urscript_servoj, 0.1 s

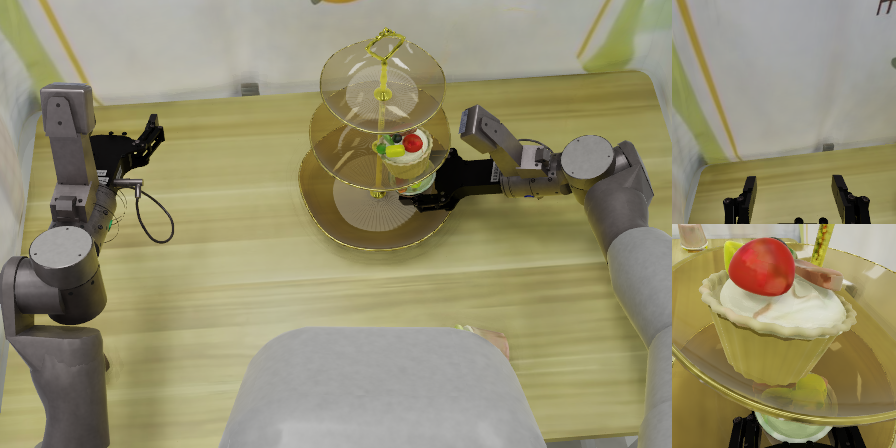R joints 59 25 -73 -24 46 -21 62, 599 -135 43, 29 85 -44, 95 -29 8, 53. L joints -11 10 0 -116 -11 52 -3, 577 241 242, 95 -12 -28, -12 -99 2, 70. Camera -79 27 1047, 52 -4 -85, -7 -100 0
servoj([1.0266, 0.4426, -1.2685, -0.4241, 0.8004, -0.3730, 1.0843]) # right
rq_move(61) # right
servoj([-0.1851, 0.1760, -0.0023, -2.0182, -0.1870, 0.9154, -0.0511]) # left
rq_move(0) # left

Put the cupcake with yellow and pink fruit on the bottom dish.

servoj([1.0279, 0.4382, -1.2691, -0.4202, 0.7996, -0.3755, 1.0865]) # right
rq_move(189) # right
